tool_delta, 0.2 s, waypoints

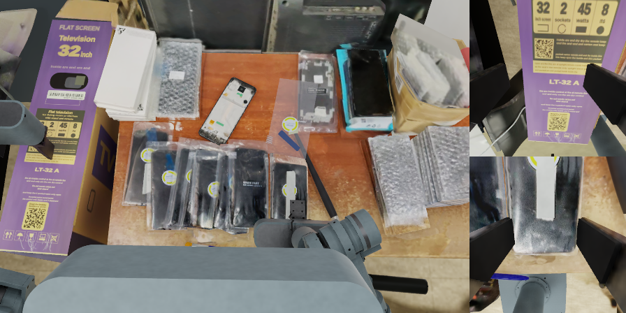R 114 908 134, 1 97 25, 100 0 -4, 68. L -405 820 269, 1 100 -2, 100 -2 -4, 88. Camera 927, 0 95 30, 100 0 0

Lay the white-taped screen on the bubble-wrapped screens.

R503500487501501500491 L500497500500500500499
